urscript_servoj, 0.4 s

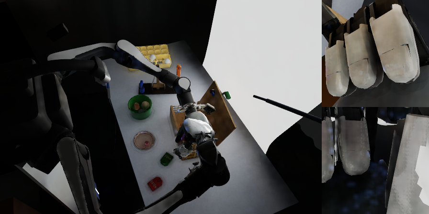R joints 17 -37 71 57 -76 -107, 318 -226 273, -70 39 -60, -52 -85 5, 29, tips 34 100 69, 35 45 75, 22 72 5, 35 72 -11, 51 70 -24. L joints 13 -106 103 100 -44 5, 465 -154 115, -24 -9 -97, -15 -98 13, 32, tips 37 -100 72, 37 -41 74, 19 -71 12, 34 -70 -2, 41 -78 -26. Camera 122 -570 1023, 22 56 -80, 93 -37 0
servoj([0.2964, -0.6466, 1.2312, 0.9948, -1.3199, -1.8696]) # right
rq_move(177) # right
set_thumb([0.034, 0.100, 0.069]) # right
set_index([0.035, 0.045, 0.075]) # right
set_middle([0.022, 0.072, 0.005]) # right
set_ring([0.035, 0.072, -0.011]) # right
set_little([0.051, 0.070, -0.024]) # right
servoj([0.2232, -1.8509, 1.7921, 1.7411, -0.7762, 0.0881]) # left
rq_move(167) # left
set_thumb([0.037, -0.100, 0.072]) # left
set_index([0.037, -0.041, 0.074]) # left
set_middle([0.019, -0.071, 0.012]) # left
set_ring([0.034, -0.070, -0.002]) # left
set_little([0.041, -0.078, -0.026]) # left

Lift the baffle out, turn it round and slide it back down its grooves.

rq_move(159) # right
set_thumb([0.034, 0.099, 0.069]) # right
servoj([0.2411, -1.8679, 1.8047, 1.7645, -0.7755, 0.0999]) # left
rq_move(176) # left
set_thumb([0.037, -0.101, 0.072]) # left
